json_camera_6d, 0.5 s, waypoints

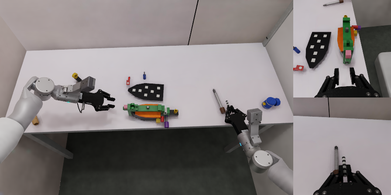R 374 47 892, -14 -73 67, 98 -17 1, 7. L -145 23 837, 85 19 48, 3 91 -42, 24. Camera 867, -1 -47 -88
{"right": {"position": [0.374, 0.047, 0.892], "rotation": [-0.110, -0.658, -0.745, 0.985, -0.175, 0.009], "gripper": 0.007}, "left": {"position": [-0.145, 0.023, 0.837], "rotation": [0.520, -0.377, -0.767, 0.033, 0.905, -0.423], "gripper": 0.024}}

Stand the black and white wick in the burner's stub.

{"right": {"position": [0.313, 0.036, 0.856], "rotation": [-0.547, -0.366, -0.753, 0.635, -0.767, -0.089], "gripper": 0.000}, "left": {"position": [-0.187, 0.005, 0.844], "rotation": [0.562, -0.429, -0.707, 0.144, 0.893, -0.427], "gripper": 0.024}}
